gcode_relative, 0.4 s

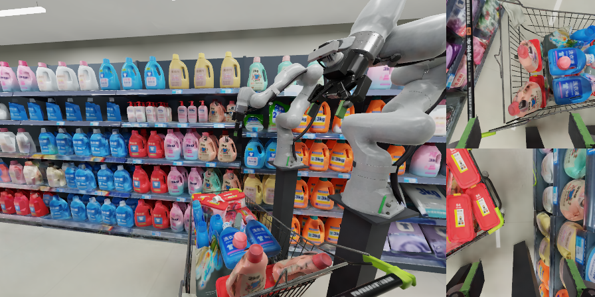R 353 -400 1232, 18 -12 -98, -36 -93 5, 81. L 349 342 1385, 47 0 -88, 1 -100 0, 88. Camera 734 706 1394, -24 -94 -23, -97 25 0

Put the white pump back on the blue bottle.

T1 G91 G1 X60.5 Y68.8 Z-78.6 A1.0 B7.4 C15.8 S79.2
